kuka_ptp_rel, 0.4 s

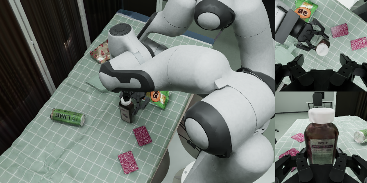R joints 15 28 -5 -138 96 108 152, 412 36 74, 0 95 -31, 100 -1 -4, 58. L joints -3 -9 -24 -139 -5 130 75, 416 37 225, -1 0 -100, -61 79 1, 85. Camera 40 574 1183, 29 -48 -83, -86 -51 0

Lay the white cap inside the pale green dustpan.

R: PTP_REL {A1 0.10, A2 -0.23, A3 0.03, A4 -0.08, A5 -0.13, A6 0.29, A7 0.23}
R: GRIP(25.7)
L: PTP_REL {A1 -0.03, A2 -0.01, A3 0.02, A4 -0.10, A5 -0.19, A6 0.22, A7 -0.04}
L: GRIP(85.0)
